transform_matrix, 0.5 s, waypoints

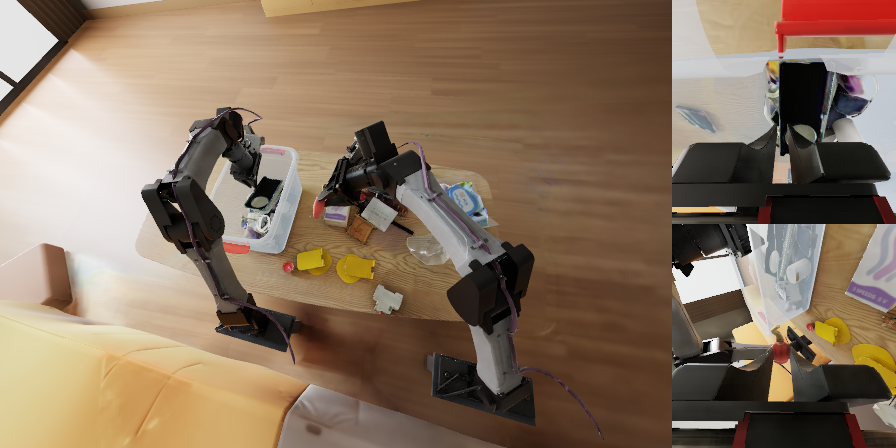R 336 155 217, -3 83 -55, 0 -55 -83, 24. L 414 450 106, 18 9 -98, 3 -100 -9, 15. Camera 54 -2 728, 38 19 -90, 23 -97 -11
right matrix: 0.999 0.001 -0.034 0.336 0.029 -0.550 0.834 0.155 -0.018 -0.835 -0.550 0.217; gripper: 0.024
left matrix: 0.983 0.029 0.184 0.414 0.012 -0.996 0.089 0.450 0.186 -0.085 -0.979 0.106; gripper: 0.015

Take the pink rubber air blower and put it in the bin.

right gripper: 0.000
left matrix: 0.884 0.072 0.462 0.354 0.159 -0.975 -0.153 0.342 0.440 0.209 -0.873 0.207; gripper: 0.022
